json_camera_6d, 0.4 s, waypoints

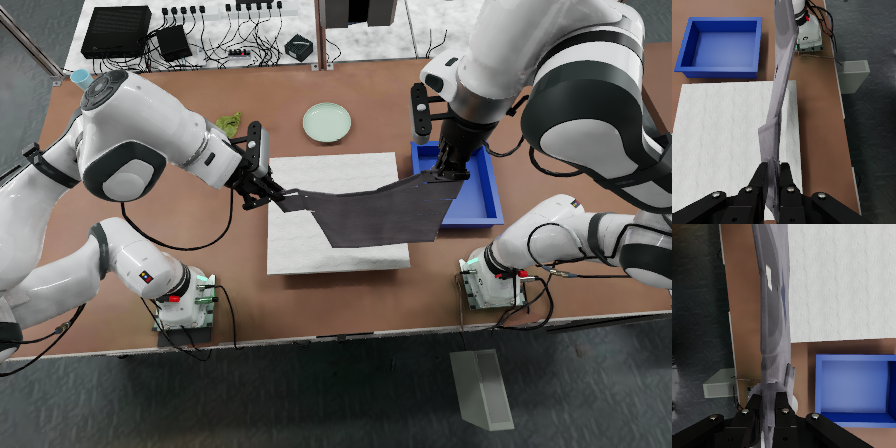R 202 -101 654, -2 40 92, -2 -92 40, 12. L -123 -63 722, 50 31 81, 2 93 -37, 13. Camera 1193, 0 -38 -93
{"right": {"position": [0.202, -0.101, 0.654], "rotation": [-1.000, 0.013, -0.023, -0.021, -0.917, 0.399], "gripper": 0.012}, "left": {"position": [-0.123, -0.063, 0.722], "rotation": [0.867, -0.200, -0.457, 0.020, 0.929, -0.369], "gripper": 0.013}}

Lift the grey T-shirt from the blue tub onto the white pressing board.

{"right": {"position": [0.174, -0.026, 0.660], "rotation": [-0.985, -0.027, -0.172, -0.042, -0.920, 0.389], "gripper": 0.000}, "left": {"position": [-0.169, 0.005, 0.692], "rotation": [0.931, -0.168, -0.323, 0.042, 0.930, -0.365], "gripper": 0.000}}
